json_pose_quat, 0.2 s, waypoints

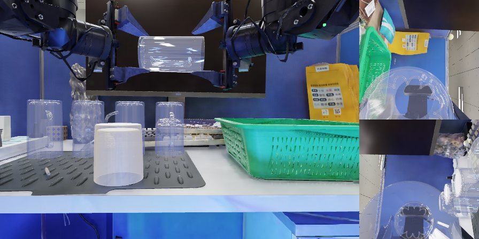R 457 -34 245, 65 76 -2, -2 -1 -100, 87. L 457 74 241, 66 -75 -3, 4 -1 100, 72. Camera -29 -2 119, 100 0 -4, 0 -100 1
{"right": {"position": [0.457, -0.034, 0.245], "rotation": [0.659, -0.668, 0.252, -0.238], "gripper": 0.087}, "left": {"position": [0.457, 0.074, 0.241], "rotation": [0.655, 0.668, 0.261, 0.237], "gripper": 0.072}}

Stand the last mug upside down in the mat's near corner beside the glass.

{"right": {"position": [0.453, -0.054, 0.245], "rotation": [0.658, -0.669, 0.253, -0.236], "gripper": 0.088}, "left": {"position": [0.456, 0.073, 0.243], "rotation": [0.656, 0.668, 0.256, 0.240], "gripper": 0.052}}
